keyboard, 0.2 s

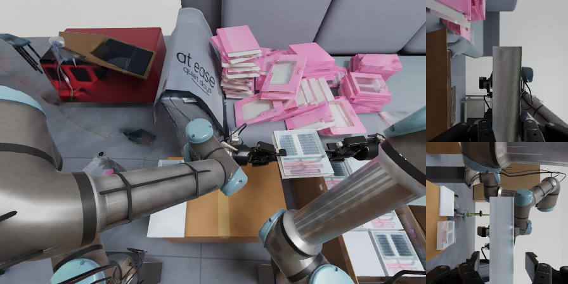R 374 554 307, -100 0 -5, 0 -100 1, 62. L 223 556 293, 100 0 -2, 0 -100 0, 33. Camera 778, -1 85 53, 100 1 0

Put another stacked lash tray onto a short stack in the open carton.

R> a7 f1 L> x33
